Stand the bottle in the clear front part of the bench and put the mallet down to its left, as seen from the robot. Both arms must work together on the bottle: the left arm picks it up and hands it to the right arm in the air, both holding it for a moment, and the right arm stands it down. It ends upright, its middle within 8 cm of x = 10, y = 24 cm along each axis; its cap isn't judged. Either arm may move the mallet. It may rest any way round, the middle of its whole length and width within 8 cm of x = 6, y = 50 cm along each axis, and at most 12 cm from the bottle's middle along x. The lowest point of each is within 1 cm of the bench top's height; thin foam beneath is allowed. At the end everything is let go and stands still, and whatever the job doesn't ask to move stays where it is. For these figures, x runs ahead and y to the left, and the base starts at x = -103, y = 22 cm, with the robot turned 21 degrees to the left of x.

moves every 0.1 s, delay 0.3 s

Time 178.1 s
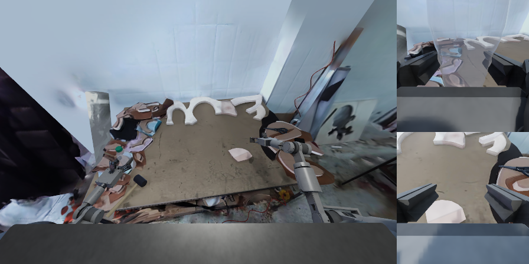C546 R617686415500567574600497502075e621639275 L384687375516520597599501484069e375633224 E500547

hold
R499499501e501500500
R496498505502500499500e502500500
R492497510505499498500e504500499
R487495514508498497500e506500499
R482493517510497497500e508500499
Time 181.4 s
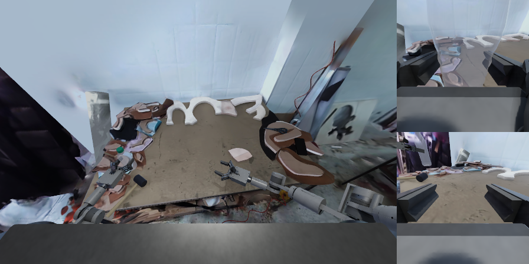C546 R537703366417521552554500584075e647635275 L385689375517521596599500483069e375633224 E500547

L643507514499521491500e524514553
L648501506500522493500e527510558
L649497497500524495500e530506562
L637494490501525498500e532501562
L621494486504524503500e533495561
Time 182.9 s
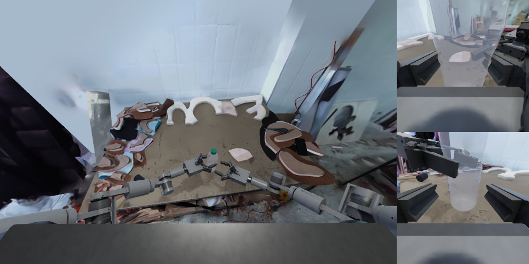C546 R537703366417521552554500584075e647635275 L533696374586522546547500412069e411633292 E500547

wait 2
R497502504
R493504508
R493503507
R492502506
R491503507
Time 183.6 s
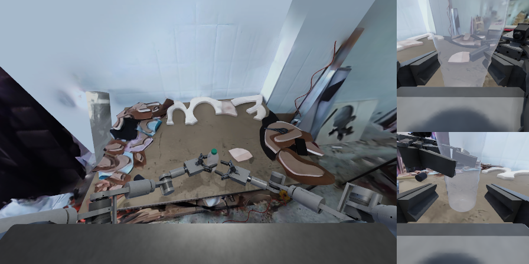C546 R537703368418521553554500584075e646635276 L533695374586522545546500411069e411633292 E500547

R492502506
R492501505
R492502505
R493502504
R494501504
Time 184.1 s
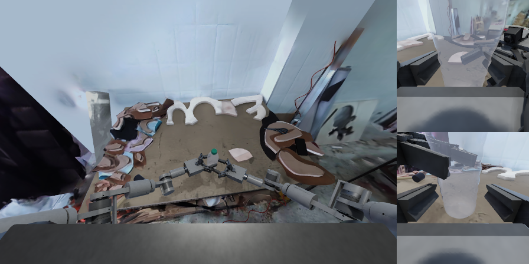C546 R533704371418521553554500584075e641636280 L533695374586522545546500411069e411633292 E500547

R494501503
R494501503
R495501503
R496500502
R496500502
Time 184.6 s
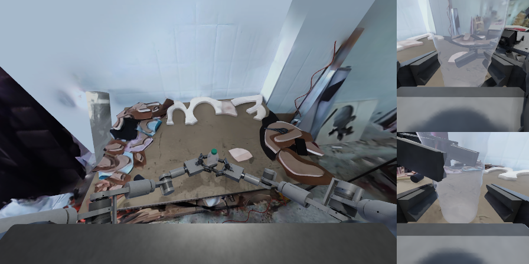C546 R529705374418521553554500584075e637637282 L533695374586522545546500411069e411633292 E500547

R496501502
R497501502
R497500502
R497500502
R497501502
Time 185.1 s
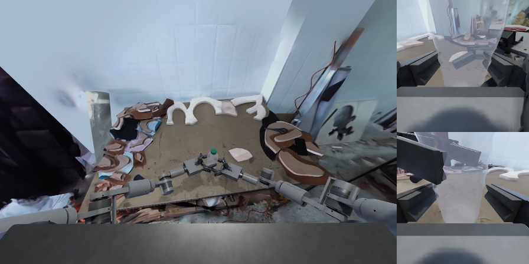C546 R527706375418521553554500584075e635637283 L533696375586522546547500412069e411633292 E500547

R497501502
R497500502
R497500502
R497501502
R497501502
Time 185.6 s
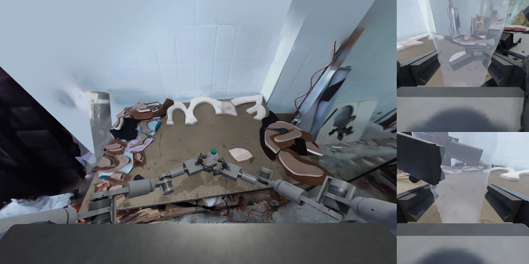C546 R525706376417521553554500584075e633637285 L533696375586522546547500412069e411633292 E500547

R497500502
R498500501501501500495
R499500500501501500495
R500499500500500500489
R500499500500500500489
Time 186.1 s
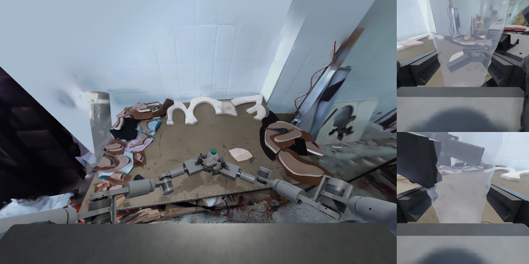C546 R524707377418521553554500584075e631637285 L533696375586522546547500412069e411633292 E500547

R500500500500500500491
R500501500500500500492
R500499500500500500495
R500499500500500500495
R500501500499500500505
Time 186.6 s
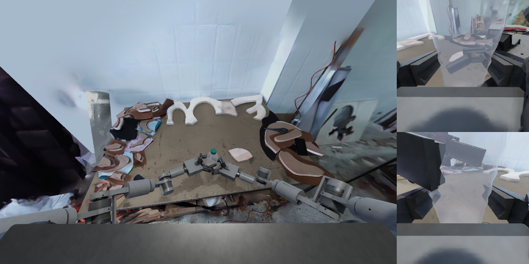C546 R523707376418520553554499584069e630637285 L532696375586522546547500412069e411633292 E500547

hold
hold
hold
L500500500500500500514
L500500500500500500505
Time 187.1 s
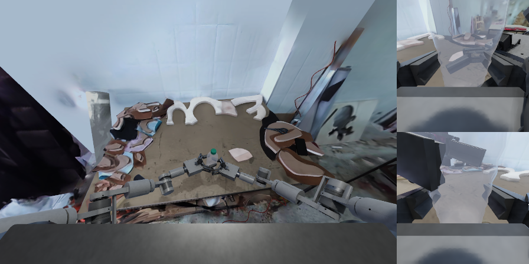C546 R523707376418521553554500584069e630637285 L532696375586522546547500412069e411633292 E500547

hold
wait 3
L494499498
L489499495
L488498494
L487499493
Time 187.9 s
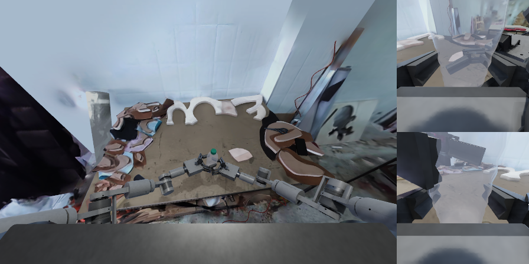C546 R523707376418521553554500584069e630637285 L533696375586522546547500412072e411633292 E500547

L486499493
L488499495
L490498495
L488497494
L487496494
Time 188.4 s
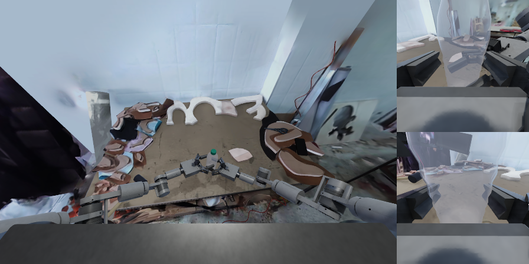C546 R523707376418521553554500584069e630637285 L527693371587520545546500411072e402636289 E500547

L490497495
L487488493
L481477491
L480471491
L483465492
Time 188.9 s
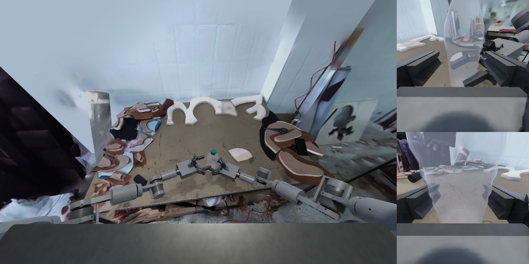C546 R524708376418521553554500584069e630637285 L522689368587520545546500411072e393637285 E500547

L491481496
L497498499
hold
hold
hold
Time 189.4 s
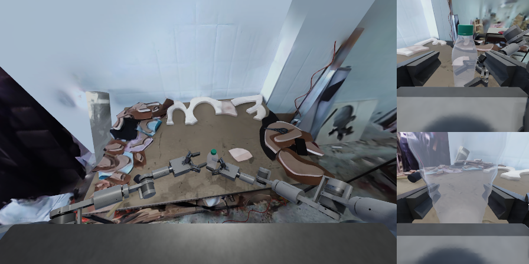C546 R524708376418521553554500584069e630637285 L515676365587520546546501411072e381637280 E500547

hold
R500505500
R500511500
R500510500
R499510500
R500512500
R500510500
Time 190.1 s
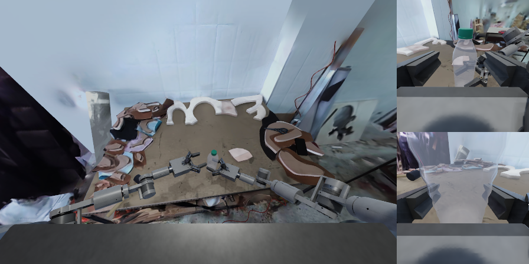C546 R525711376418522553554500584069e628638286 L514676365587521546546501411072e381637280 E500547

R499509500
R499512500
R499509501
R499509501
R499511500
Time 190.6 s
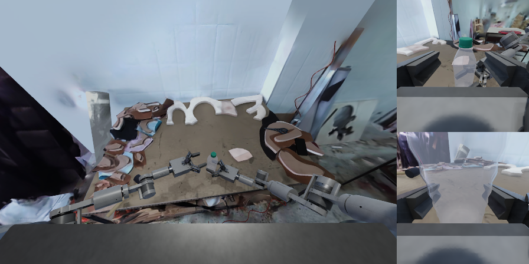C546 R524716376418521553554500584069e619638289 L514676365587521546546501411072e381637280 E500547

R498508500
R496504501
R498507501
R500510500
R500508500
